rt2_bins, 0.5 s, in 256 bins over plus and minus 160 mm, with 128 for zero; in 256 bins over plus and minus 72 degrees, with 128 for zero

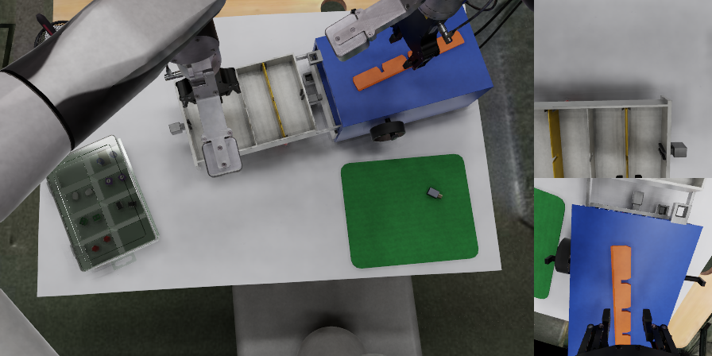R 507 -82 155, 1 1 -100, 93 36 1, 39. L 459 217 119, 0 0 -100, -21 98 0, 14. Camera 204 146 816, 17 -1 -98, -6 -100 0

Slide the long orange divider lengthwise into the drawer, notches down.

0 127 127 101 128 129 130 107 128 128 128 128 128 128 203
